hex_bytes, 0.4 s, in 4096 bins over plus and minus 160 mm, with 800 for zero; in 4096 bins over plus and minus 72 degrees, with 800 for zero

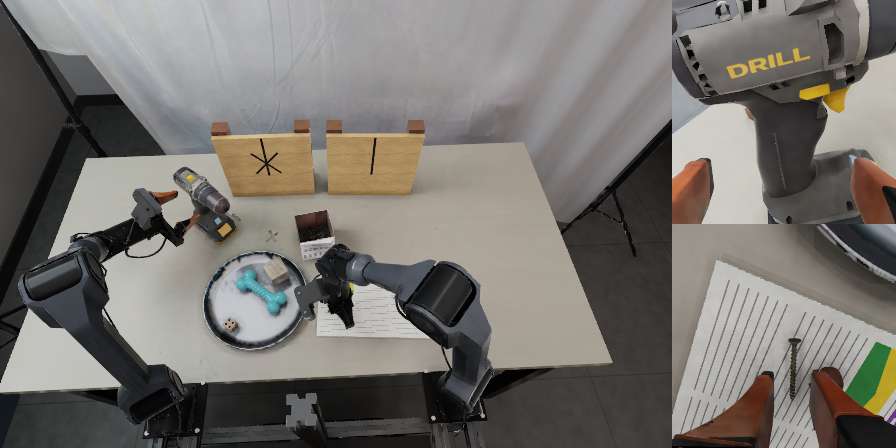R -3 908 336, 1 100 -1, -36 1 93, 22. L -388 817 560, 59 35 73, 69 24 -68, 80. Camera 942, 0 85 53, 100 0 0

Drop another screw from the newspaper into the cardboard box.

7D98089018017FF804CA680080080080080080031D
